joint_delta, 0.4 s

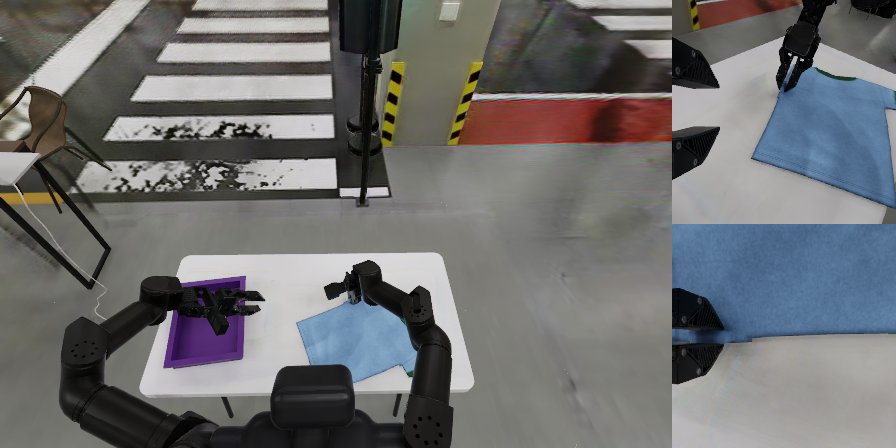R joints -80 -20 107 -57 -8 16 53, 592 -136 27, 17 6 -98, 92 35 18, 12. L joints 60 115 38 -92 1 -39 -12, 475 199 225, 30 -72 -63, -47 46 -75, 35. Camera -105 -48 1313, 65 -2 -76, -2 -100 0

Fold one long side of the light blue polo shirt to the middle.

R459372497242509629443488 L500500500500500500500501
